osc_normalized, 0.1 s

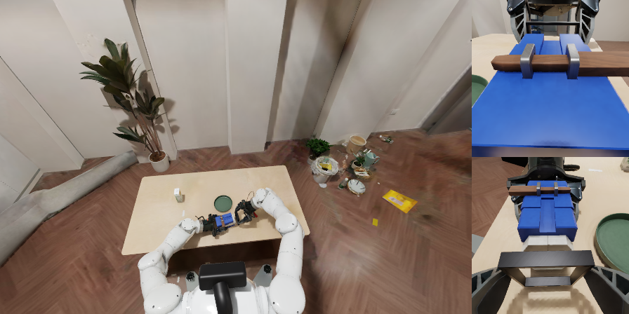R 498 -83 66, -14 68 -72, 98 21 0, 68. L 479 8 21, 19 -91 -36, -98 -21 0, 65. Camera -78 -30 1257, 68 -5 -73, -7 -100 0

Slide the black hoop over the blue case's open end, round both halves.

[0.008, 0.011, -0.011, 0.015, 0.010, -0.004, 0.33, 0.000, 0.000, 0.000, 0.000, 0.000, 0.000, 0.41]
